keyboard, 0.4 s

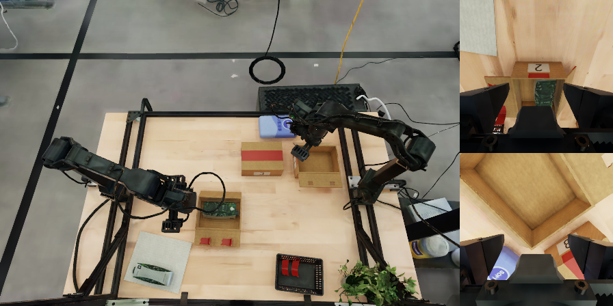R 270 951 447, -3 100 0, -65 -2 -76, 79. L -176 924 214, 24 97 -1, 4 0 100, 74. Camera 1059, -2 91 41, 100 2 0

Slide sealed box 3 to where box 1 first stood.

R> a47 f7 s8 i1 q30 j2 L> x1
